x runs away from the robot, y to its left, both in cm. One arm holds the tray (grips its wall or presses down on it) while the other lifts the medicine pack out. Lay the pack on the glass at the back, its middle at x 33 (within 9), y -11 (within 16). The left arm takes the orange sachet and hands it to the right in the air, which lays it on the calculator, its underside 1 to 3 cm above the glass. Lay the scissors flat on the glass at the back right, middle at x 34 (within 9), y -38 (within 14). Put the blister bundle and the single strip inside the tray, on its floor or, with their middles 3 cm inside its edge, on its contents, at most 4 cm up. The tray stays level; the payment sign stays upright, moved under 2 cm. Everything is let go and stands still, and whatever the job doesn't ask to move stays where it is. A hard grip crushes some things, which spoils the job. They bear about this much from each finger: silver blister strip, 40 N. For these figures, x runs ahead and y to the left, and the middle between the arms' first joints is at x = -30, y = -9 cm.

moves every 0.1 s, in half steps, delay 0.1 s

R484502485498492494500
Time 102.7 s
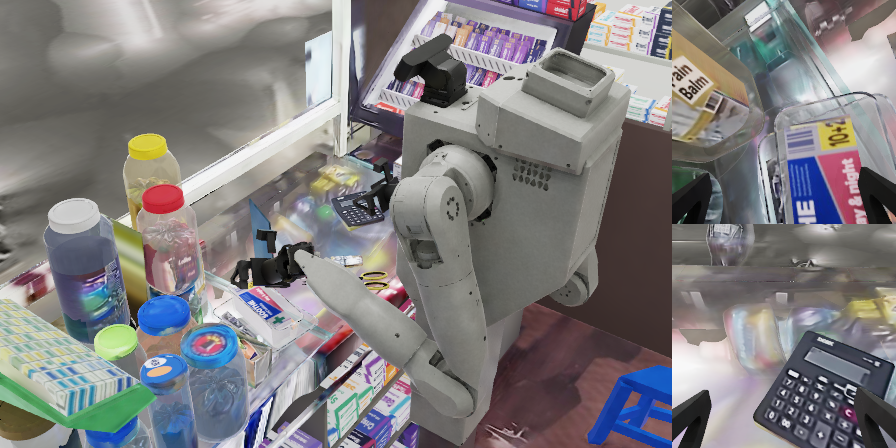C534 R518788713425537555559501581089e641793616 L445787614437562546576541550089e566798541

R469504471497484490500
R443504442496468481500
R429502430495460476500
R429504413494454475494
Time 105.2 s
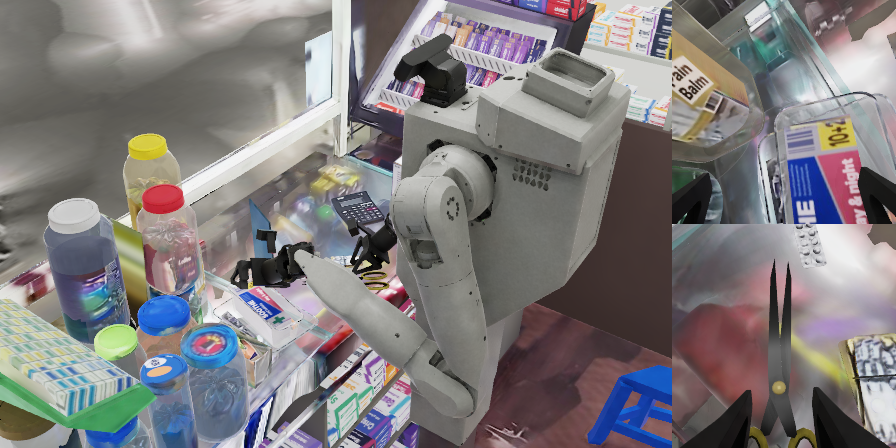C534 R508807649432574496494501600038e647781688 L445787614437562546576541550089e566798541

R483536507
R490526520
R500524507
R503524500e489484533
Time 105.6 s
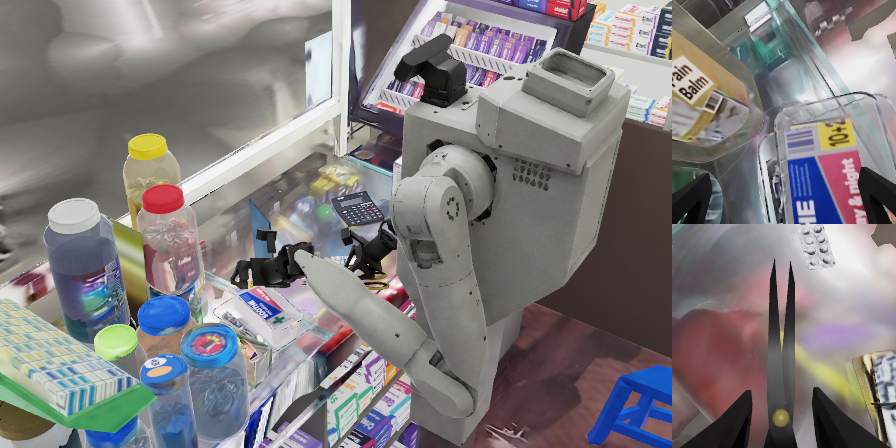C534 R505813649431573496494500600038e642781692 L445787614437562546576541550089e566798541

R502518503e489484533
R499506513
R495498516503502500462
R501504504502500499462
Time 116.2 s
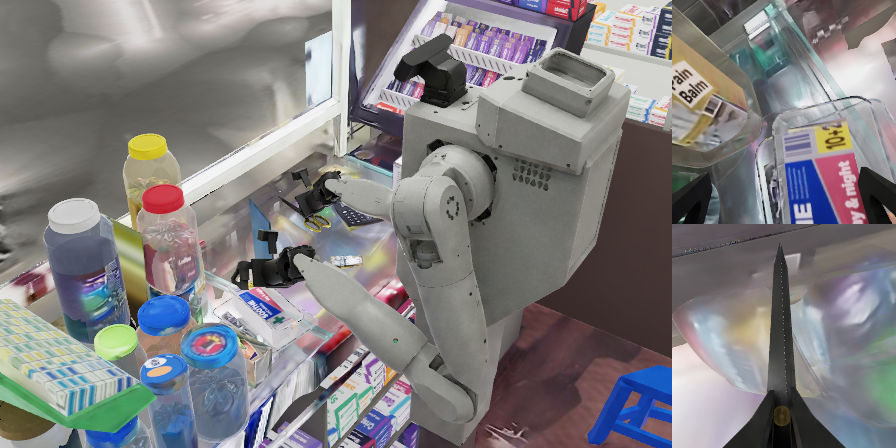C534 R473815732457574553578501562010e596797668 L445787614437559549577540550089e565798535

L510498490505508504500e492486434
L511498487506506505500e490484428
L513498488508506504500e489480424
L518498487510506500500e488476419
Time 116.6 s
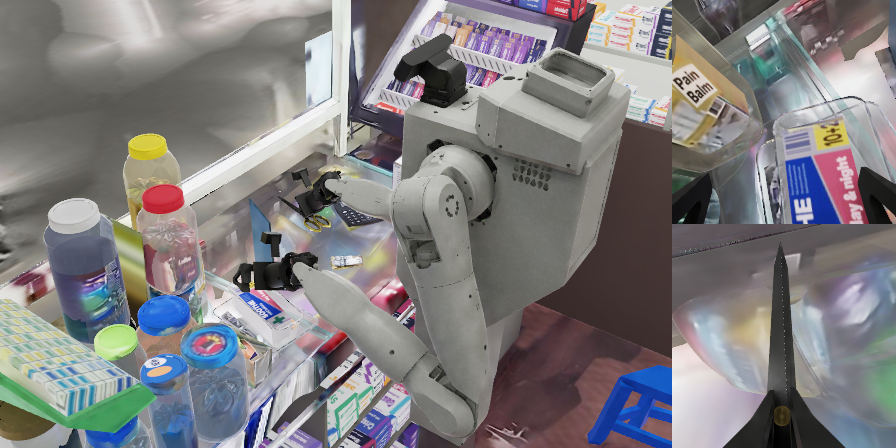C534 R473815732457574553578501562010e596797668 L447786613437554555577539550089e563795523

L518498487509504499500e484472417
L517498485509504499500e481468417
L519500486510504497500e480464415
L522502486511504495500e480460415
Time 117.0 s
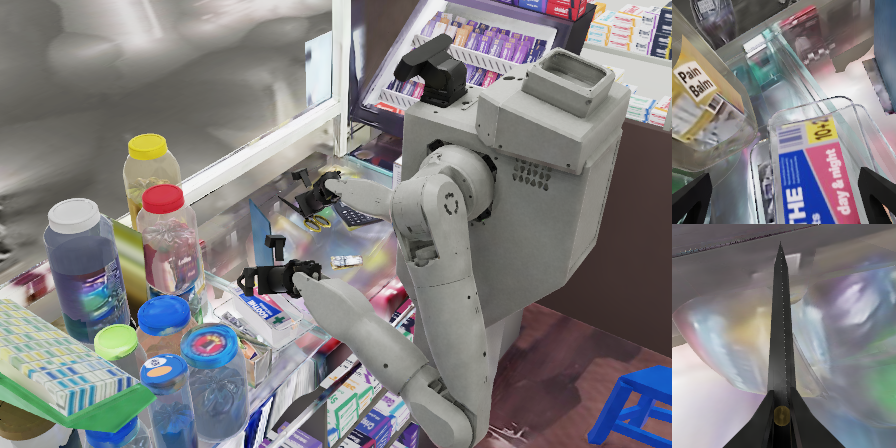C534 R473815732457574553578501562010e596797668 L450784611439550561579534552089e561790508

L523502483510502493500e477458418
L521502482509500491500e477456421
L523504481507500490500e475454424
L523508481506500488500e472452428
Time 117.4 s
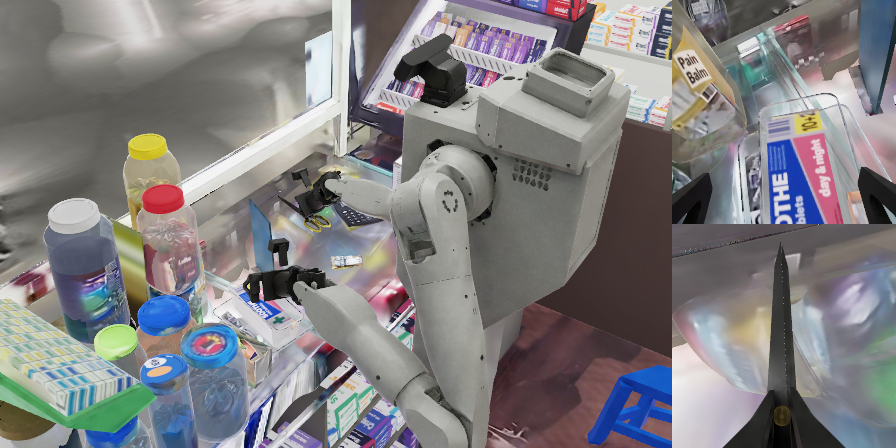C534 R473815732457574553578501562010e596797668 L454784608442548566581523555089e556781492

L523510481505498486500e472452434
L521512482505496486500e472452438
L523512483504496485500e471452444
L523516483504496485500e471454450
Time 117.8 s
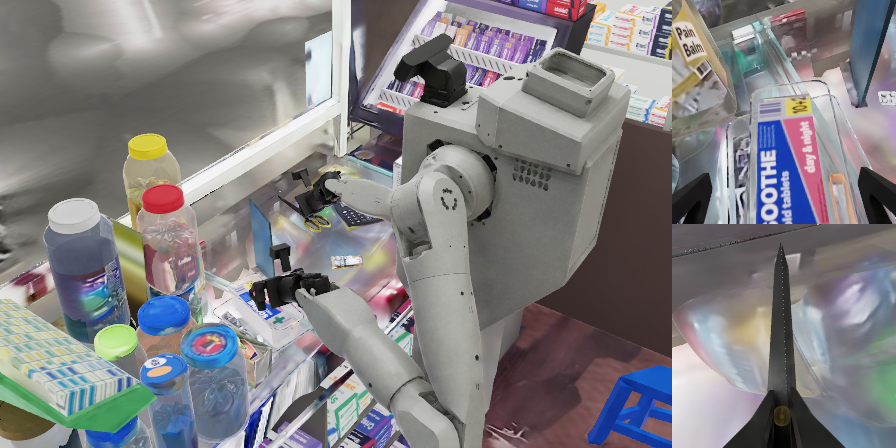C534 R473815732457574553578501562010e596797668 L457786605444550566580513558089e552774481

L521516485502496486500e471456454
L520516483499496486500e474460462
L518514484498498487500e476466468
L515512487499498488500e480470473
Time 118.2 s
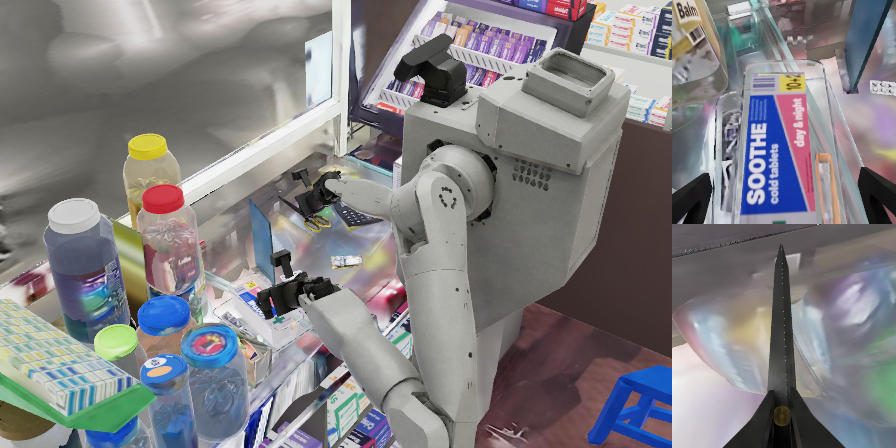C534 R473815732457574553578501562010e596797668 L462789601448556565579503561089e546765473

L512510489500496493500e482476479
L510506493498498494500e487482485
L506504495e491488491
L503502498e496494495
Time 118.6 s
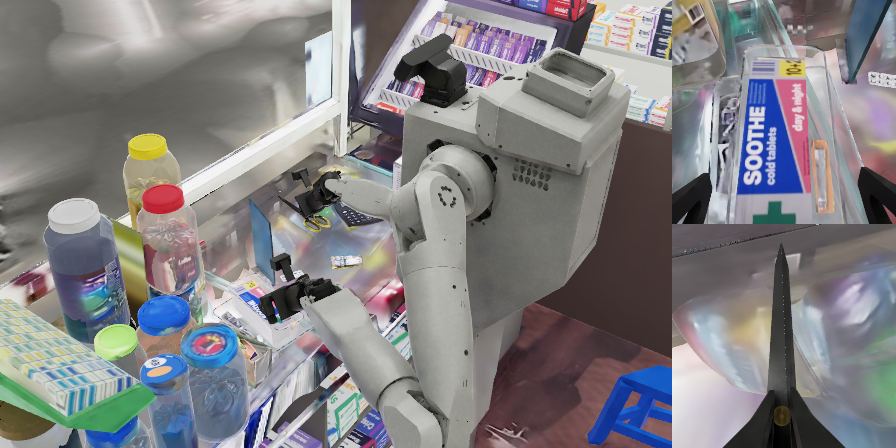C534 R473815732457574553578501562010e596797668 L463790600449558564578500563089e544762470

hold
hold
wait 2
R500498500500500500514
R500496500500500500510
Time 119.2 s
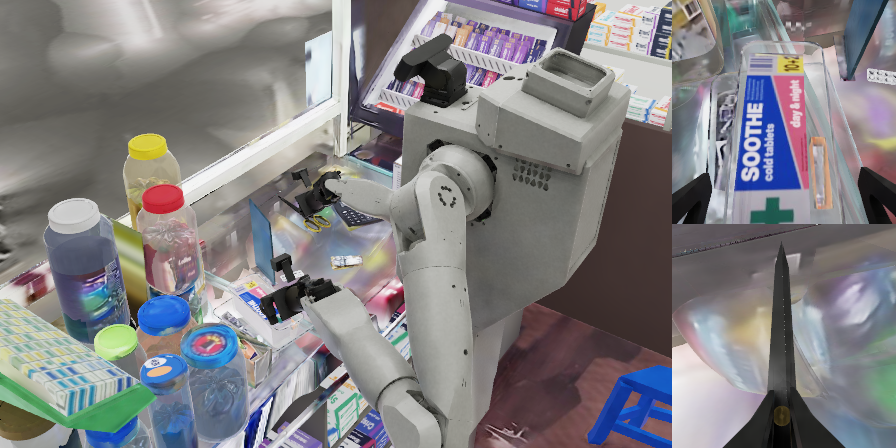C534 R473815732457574553578501562010e596797668 L463790600449558564578500562089e544761469

R500496500500500500508
hold
R502476496e486504478
R505454494e479506468
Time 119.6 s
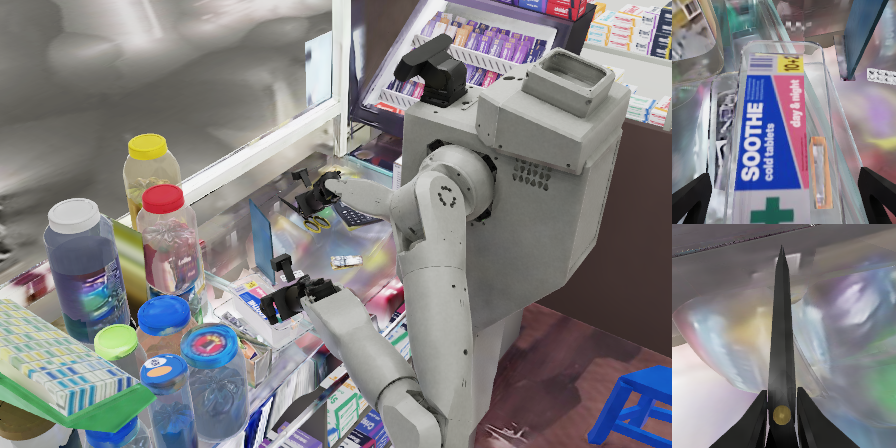C534 R473815732458574553578500563019e596798667 L463790600449558564578500562089e543761469

R502430462502492506500
R496426424501480509500
R500448388504464512500
R504472373506456515500
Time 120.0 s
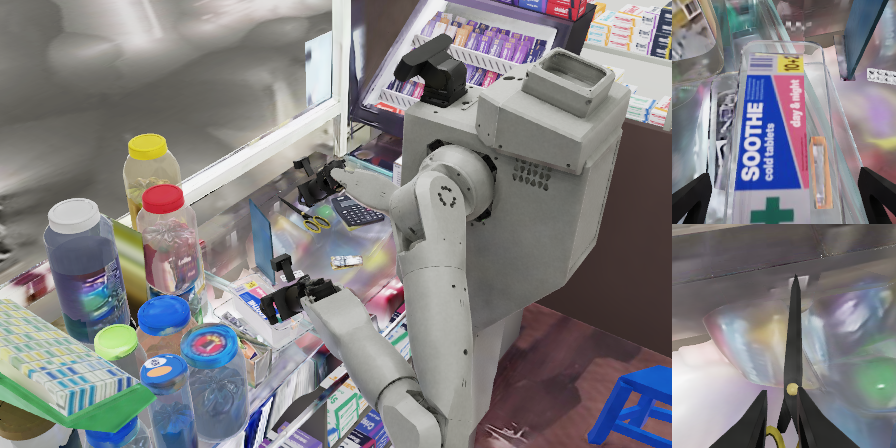C534 R473801724450570551572502569019e598798664 L463790600449558564578500562089e543761469

R513490369509452513500
R518492378510454510500
R513490379509454509500
R508484375507452510500
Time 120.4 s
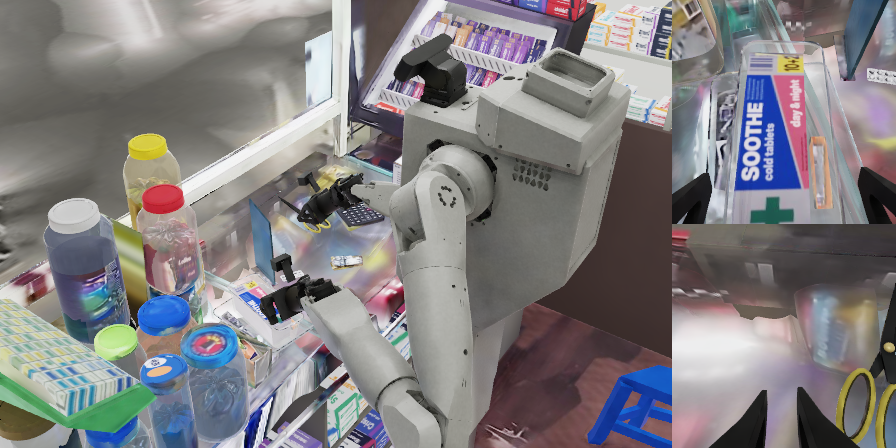C534 R473798696429563532545505589019e614796672 L463790600449558564578500562089e543761469

R507488371506452508495e539460588
R507492374506452505495e520458592
R505490378507452502494
R503488379507452502500
